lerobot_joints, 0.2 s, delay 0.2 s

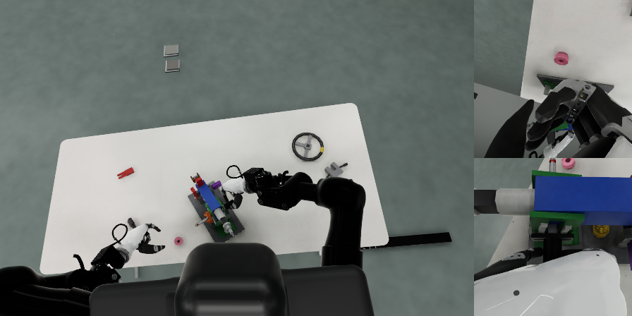R joints 86 -14 -20 81 -47 12 -13, 350 -4 104, -50 41 -77, 84 46 -30, 21, tips -36 124 220, -31 162 204, -40 120 159, -60 125 150, -80 130 142. L joints -92 71 65 -133 54 41 14, 244 234 110, 10 -77 -64, 92 31 -23, 57, tips 36 108 226, 29 180 206, 41 123 159, 61 128 151, 82 135 145. Camera 22 -29 1224, 41 -1 -91, -6 -100 -2
{"right_j1.pos": 86.2, "right_j2.pos": -14.0, "right_j3.pos": -19.5, "right_j4.pos": 80.6, "right_j5.pos": -47.0, "right_j6.pos": 12.1, "right_j7.pos": -13.1, "right_grip.pos": 22, "right_thumb_x.pos": -36.3, "right_thumb_y.pos": 124.4, "right_thumb_z.pos": 220.1, "right_index_x.pos": -30.8, "right_index_y.pos": 161.9, "right_index_z.pos": 204.3, "right_middle_x.pos": -39.6, "right_middle_y.pos": 119.9, "right_middle_z.pos": 158.6, "right_ring_x.pos": -60.0, "right_ring_y.pos": 125.0, "right_ring_z.pos": 150.0, "right_little_x.pos": -80.1, "right_little_y.pos": 129.9, "right_little_z.pos": 142.2, "left_j1.pos": -92.4, "left_j2.pos": 71.0, "left_j3.pos": 64.9, "left_j4.pos": -132.5, "left_j5.pos": 54.3, "left_j6.pos": 40.7, "left_j7.pos": 13.9, "left_grip.pos": 61, "left_thumb_x.pos": 35.8, "left_thumb_y.pos": 108.0, "left_thumb_z.pos": 226.1, "left_index_x.pos": 28.7, "left_index_y.pos": 180.2, "left_index_z.pos": 206.1, "left_middle_x.pos": 41.0, "left_middle_y.pos": 122.7, "left_middle_z.pos": 159.2, "left_ring_x.pos": 61.3, "left_ring_y.pos": 127.8, "left_ring_z.pos": 151.1, "left_little_x.pos": 81.7, "left_little_y.pos": 134.6, "left_little_z.pos": 144.6}

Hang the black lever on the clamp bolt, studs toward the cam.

{"right_j1.pos": 86.2, "right_j2.pos": -14.0, "right_j3.pos": -19.5, "right_j4.pos": 80.6, "right_j5.pos": -47.0, "right_j6.pos": 12.1, "right_j7.pos": -13.1, "right_grip.pos": 0, "right_thumb_x.pos": -36.3, "right_thumb_y.pos": 123.7, "right_thumb_z.pos": 220.4, "right_index_x.pos": -30.9, "right_index_y.pos": 161.6, "right_index_z.pos": 204.3, "right_middle_x.pos": -39.5, "right_middle_y.pos": 119.9, "right_middle_z.pos": 158.5, "right_ring_x.pos": -60.0, "right_ring_y.pos": 125.0, "right_ring_z.pos": 150.0, "right_little_x.pos": -80.1, "right_little_y.pos": 129.9, "right_little_z.pos": 142.0, "left_j1.pos": -97.5, "left_j2.pos": 72.9, "left_j3.pos": 68.7, "left_j4.pos": -133.4, "left_j5.pos": 57.3, "left_j6.pos": 41.1, "left_j7.pos": 16.2, "left_grip.pos": 59, "left_thumb_x.pos": 35.8, "left_thumb_y.pos": 108.5, "left_thumb_z.pos": 226.0, "left_index_x.pos": 28.8, "left_index_y.pos": 179.8, "left_index_z.pos": 206.2, "left_middle_x.pos": 41.0, "left_middle_y.pos": 122.7, "left_middle_z.pos": 159.2, "left_ring_x.pos": 61.3, "left_ring_y.pos": 127.8, "left_ring_z.pos": 151.0, "left_little_x.pos": 81.7, "left_little_y.pos": 134.6, "left_little_z.pos": 144.6}
